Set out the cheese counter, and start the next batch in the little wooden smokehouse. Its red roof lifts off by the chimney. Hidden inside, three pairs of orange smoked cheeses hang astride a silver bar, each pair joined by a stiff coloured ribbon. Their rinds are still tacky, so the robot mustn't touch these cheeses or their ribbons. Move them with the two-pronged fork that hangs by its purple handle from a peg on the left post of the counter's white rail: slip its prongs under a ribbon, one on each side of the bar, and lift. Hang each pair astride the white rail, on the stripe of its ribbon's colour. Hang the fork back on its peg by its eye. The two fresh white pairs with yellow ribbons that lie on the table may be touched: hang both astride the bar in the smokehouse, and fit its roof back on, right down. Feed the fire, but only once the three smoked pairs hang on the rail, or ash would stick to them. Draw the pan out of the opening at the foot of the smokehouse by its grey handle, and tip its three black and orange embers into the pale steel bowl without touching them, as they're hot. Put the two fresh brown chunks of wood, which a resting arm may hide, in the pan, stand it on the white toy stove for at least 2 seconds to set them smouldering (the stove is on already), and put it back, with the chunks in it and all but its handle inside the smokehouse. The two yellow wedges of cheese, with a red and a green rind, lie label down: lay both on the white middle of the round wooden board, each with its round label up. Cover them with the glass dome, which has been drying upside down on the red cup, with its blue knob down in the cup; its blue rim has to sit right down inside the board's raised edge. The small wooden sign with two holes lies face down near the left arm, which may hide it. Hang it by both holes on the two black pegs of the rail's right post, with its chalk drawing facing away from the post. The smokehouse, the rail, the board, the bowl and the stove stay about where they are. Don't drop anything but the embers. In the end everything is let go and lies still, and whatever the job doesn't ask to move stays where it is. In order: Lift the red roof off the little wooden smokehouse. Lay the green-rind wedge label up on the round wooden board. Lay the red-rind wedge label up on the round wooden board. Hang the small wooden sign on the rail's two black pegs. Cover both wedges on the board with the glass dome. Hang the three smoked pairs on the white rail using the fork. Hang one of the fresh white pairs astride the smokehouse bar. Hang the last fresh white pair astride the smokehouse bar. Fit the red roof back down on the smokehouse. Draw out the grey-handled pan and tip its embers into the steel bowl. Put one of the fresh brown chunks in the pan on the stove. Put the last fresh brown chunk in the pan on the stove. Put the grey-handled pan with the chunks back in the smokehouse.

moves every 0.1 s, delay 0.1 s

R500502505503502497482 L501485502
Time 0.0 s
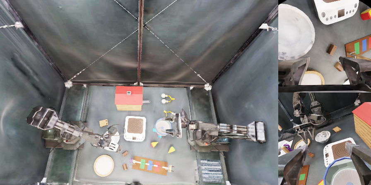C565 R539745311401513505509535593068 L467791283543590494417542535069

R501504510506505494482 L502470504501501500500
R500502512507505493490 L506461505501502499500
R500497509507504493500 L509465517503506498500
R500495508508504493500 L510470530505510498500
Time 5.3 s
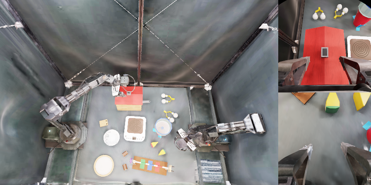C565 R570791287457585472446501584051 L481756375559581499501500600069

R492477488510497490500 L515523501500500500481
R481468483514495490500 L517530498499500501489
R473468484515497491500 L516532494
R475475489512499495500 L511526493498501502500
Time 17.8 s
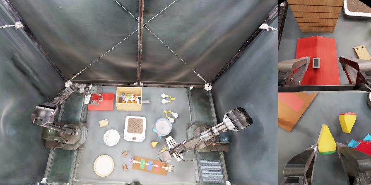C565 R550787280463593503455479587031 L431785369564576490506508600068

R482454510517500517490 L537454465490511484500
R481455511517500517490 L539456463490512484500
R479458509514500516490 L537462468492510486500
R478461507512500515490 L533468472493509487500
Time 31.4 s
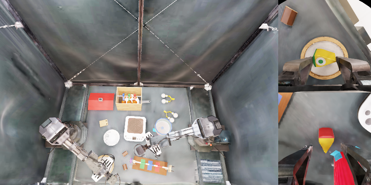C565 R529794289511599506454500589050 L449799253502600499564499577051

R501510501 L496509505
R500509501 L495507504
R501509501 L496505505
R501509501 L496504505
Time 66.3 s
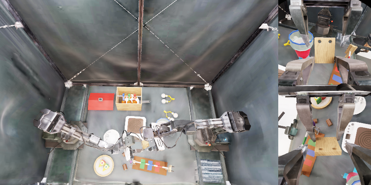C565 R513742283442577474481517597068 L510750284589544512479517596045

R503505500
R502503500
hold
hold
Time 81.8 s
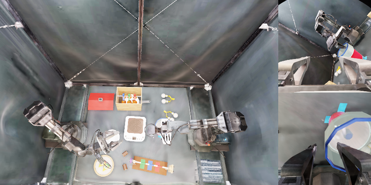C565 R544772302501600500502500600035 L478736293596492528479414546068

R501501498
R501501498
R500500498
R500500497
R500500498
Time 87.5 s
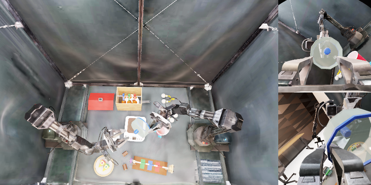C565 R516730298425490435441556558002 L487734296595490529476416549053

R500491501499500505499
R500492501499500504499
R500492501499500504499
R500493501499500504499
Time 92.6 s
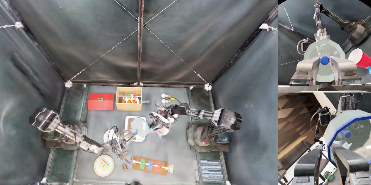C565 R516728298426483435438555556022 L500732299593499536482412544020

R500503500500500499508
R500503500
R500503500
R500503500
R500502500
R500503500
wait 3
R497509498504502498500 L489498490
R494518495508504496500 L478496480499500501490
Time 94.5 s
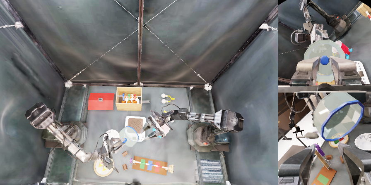C565 R509745294417514446455542579039 L483739287590524536499417556020

R495523491510505494500 L475521473485503517490
R499511496504502497500 L475521474485503517490
R502504500 L475521474484503517490
R502502500 L475521473484504516490
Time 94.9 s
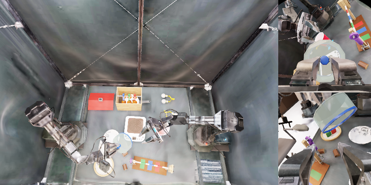C565 R507751290416524452461535585039 L475748280582548530516430569020

R502502500 L475521473484504516490
R502502500 L475521472484504517490
R502501500 L475520472484504517490
L475520471484504517490
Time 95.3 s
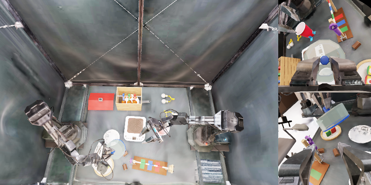C565 R507752290416525452462535585039 L466757273570569519530448580020

L476519472484503516490
L476520471484503516490
L477520473484503516490
L477521474484503516490
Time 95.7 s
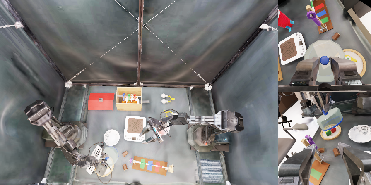C565 R507752290416525452462535585039 L456766265553585505541470586020

L478523477485502516490
L481523481488502514490
L483522484490502512490
L489515489494501508490
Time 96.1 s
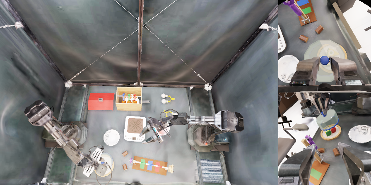C565 R507752290416525452462535585039 L450771259539592491545489589020

L494514492496501505490
L497515495498501503490
L498515496499502503490
L498514496499502502490
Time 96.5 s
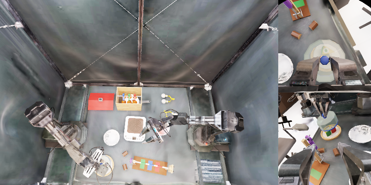C565 R507752290416525452462535585039 L448776257532594487546497589020

L498513496499501502490
L498512496
L498512496499501502490
L498512497
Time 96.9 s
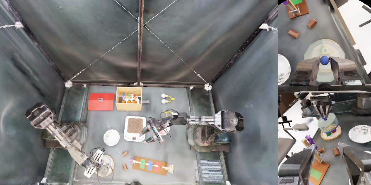C565 R507752290416525452462535585039 L448779256530594487546498589020

L498508497
L498505498
L498504498
L498504498
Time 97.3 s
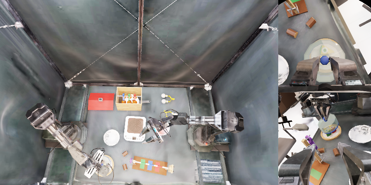C565 R507752290416525452462535585039 L447781256529595487546498589020

L499504498
L499504498
L499502499
hold
hold
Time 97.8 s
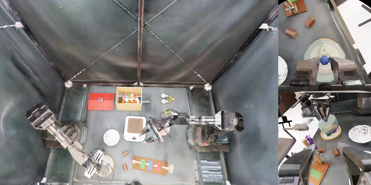C565 R507752290416525452462535585039 L447782256529595486546499589020

hold
hold
L500508499
L501516500
L501518500
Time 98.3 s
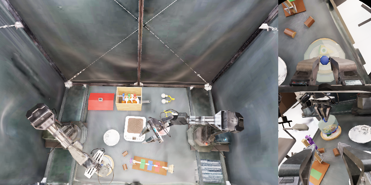C565 R507752290416525452462535585039 L447783255529595486547499588020

L500515500
L500512501
L500511501
L502507500
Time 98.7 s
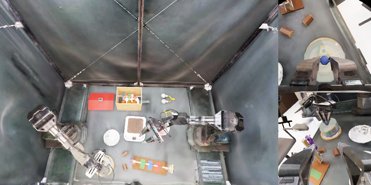C565 R507752290416525452462535585039 L447788255529595486547499588020

L504504499
L506502497
L507502497
L505500497499500499490
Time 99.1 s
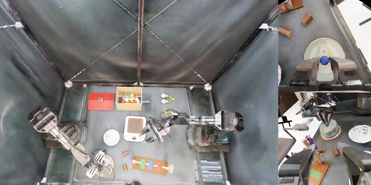C565 R507752290416525452462535585039 L448790255528595486547499588020

L503500499498500497490
L501501500498500495490
L499501500498500494490
L497500500498500494490
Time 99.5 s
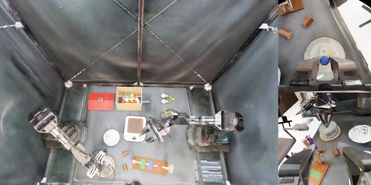C565 R507752290416525452462535585039 L449791255531594485546499589020

L496500499498501494490
L496500500498501494490
L495501500498502495490
L495502500498502495490
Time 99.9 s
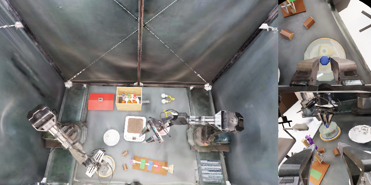C565 R507752290416525452462535585039 L448791255538591482546498589020

L494503500499501495490
L494503500499501495490
L493504500499502495490
L493504500500502497490
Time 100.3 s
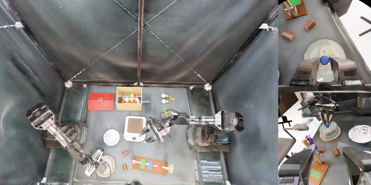C565 R507752290416525452462535585039 L448791256544587480545498589020

L494504500
L494503500
L494504501
L495503500
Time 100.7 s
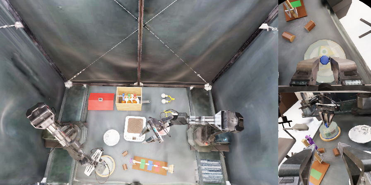C565 R507752290416525452462535585039 L448791256546586479546497589020

L495503500
L495503500
L496503500
L497503500
L497503500
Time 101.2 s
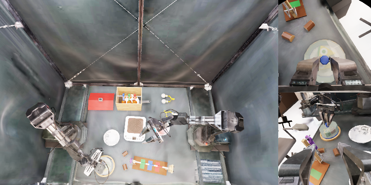C565 R507752290416525452462535585039 L448791255546586478546497589020

L497503500
L497503500501501501533
L497503501501501501533
L499501500500500501524
L502499500500500500506
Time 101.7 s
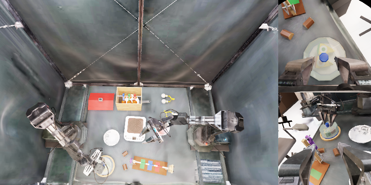C565 R507752290416525452462535585039 L446792256545587479547497588048

hold
L502499500
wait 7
L502499500
L502499500
R505500514502503500505 L498489502
R510500529504506499505 L495479505500499499500
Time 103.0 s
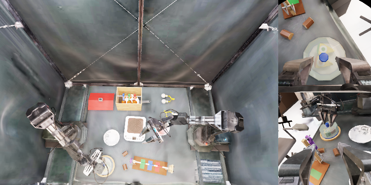C565 R507752291416525452462535585040 L446792256545587480547496588051

R514501540505508498500 L493469506498499498500
R510502528503506498500 L496475502498500497500
R510503526503506498500 L510476501497497494500
R512504528504506497500 L521473502496495492500
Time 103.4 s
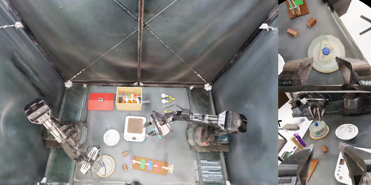C565 R510751301413528460468531590044 L443786259545587480547496588051

R515503538505508497500 L529467505495494489500
R510503528503506498500 L524474504496495492500
R510502526503506498500 L529479502495494491500
R512503528503506498500 L535482500494493490500
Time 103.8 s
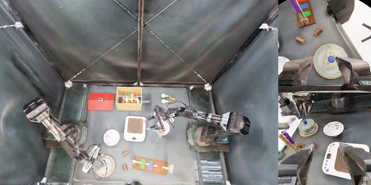C565 R514752312410531469476526594044 L448780260552583480543494590051

R515503538504508498500 L542482499494492488500
R511502528502506498500 L531487499496494492500
R511503526502506498500 L532489498496495492500
R512503528503506498500 L537490497495494490500
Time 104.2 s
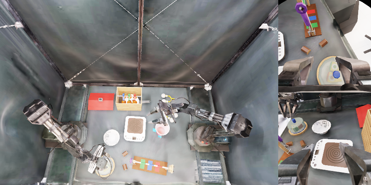C565 R519752323409534478484521597044 L459776260562576481535495594051

R514503537504508498500 L544490498495493489500
R510503527502506498500 L532491499497496492500
R509502526503506498500 L529487505497495491500
R510501529504506498500 L530482509495493490500
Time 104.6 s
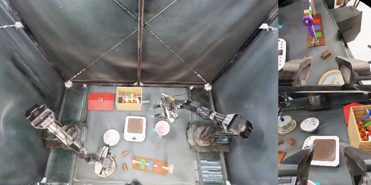C565 R523753333408537486492516598044 L469776259570569482528496596051

R513500538505508498500 L534479513495492488500
R508498529503506499500 L525483510497495491500
R507496529503506500500 L524489508499497494500
R508497532504506500500 L526494505498497495500
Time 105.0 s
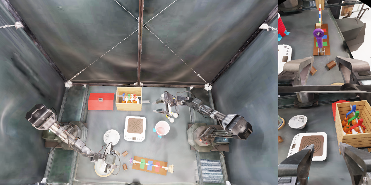C565 R527754343408540495500512599044 L477772262577562485521498598051

R510499538505507499500 L528495507497496495500
R507499530504506499500 L522494506498497495500
R505500524503505499500 L514493504499498496500
R504500522503504499500 L509492502499499497500
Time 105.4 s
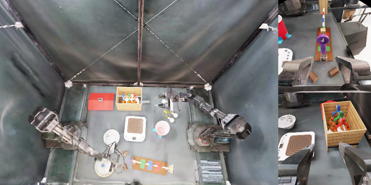C565 R531753353409540504507507599044 L483773264580559486518499598051

R504500523502504499500 L507491502
R504500521502504499500 L507491502
R502500517501503499500 L507491503
R501500515501503500500 L507491503
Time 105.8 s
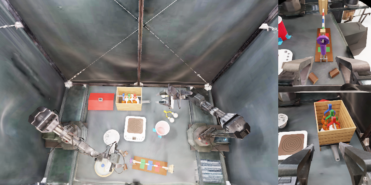C565 R533753359409541509512504599044 L484773264580558486518499598051

R501500513 L504494502
R501500513501503500500 L503496501
R501499513 L501497500
R500500512501502500500 L501498500
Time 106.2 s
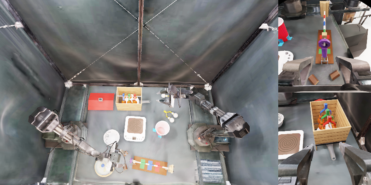C565 R534753362410542511514502599044 L485772264581557486517500599051

R499499510
R499499507
R498499505
R498499504
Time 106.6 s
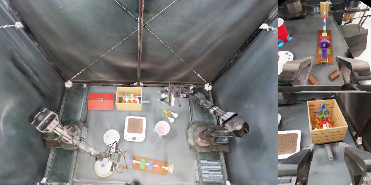C565 R535753364410542513514501599044 L485772264581557486517500599051

R498499504
R498499504
R498499504
R499500502
R500500501
hold
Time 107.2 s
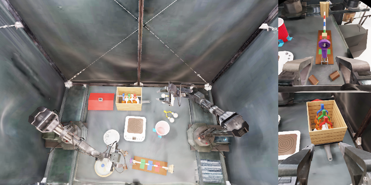C565 R534753365410541513515501599044 L485772264581557486517500599051

hold
L507504499500500500494
L513508499500500500494
L515512498
L513513498
L509511497
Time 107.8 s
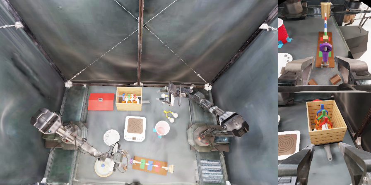C565 R534753365410541513515502599044 L489773264582556486516500599046

L507510498
L506509497
L507509498
L507509498
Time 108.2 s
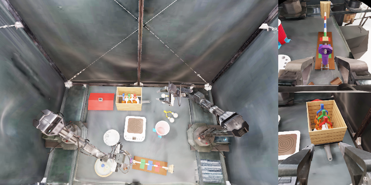C565 R534753365410541513515502599044 L492775263582556486517500599046

L507509499
L505508498
L503506499
L501505499
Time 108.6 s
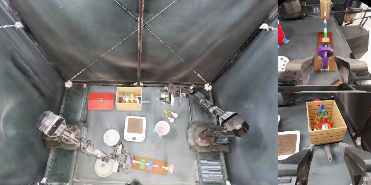C565 R534753365410541513515501599044 L494776263582556486517500599046

L500504499
L500504500
L500504500
L499504499
L500503500
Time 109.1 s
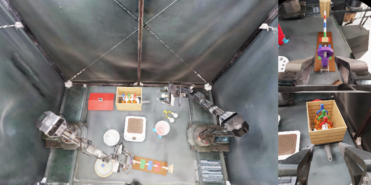C565 R534753365410541513515501599044 L495777263581556486517500599046

hold
hold
hold
L500500500500500500460
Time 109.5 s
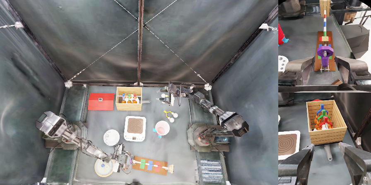C565 R534753365410541513515501599044 L495778263581557486517500599046

L500500500501500500460
L500500500500500500468
L500500500500500500488
L500500499500500500488
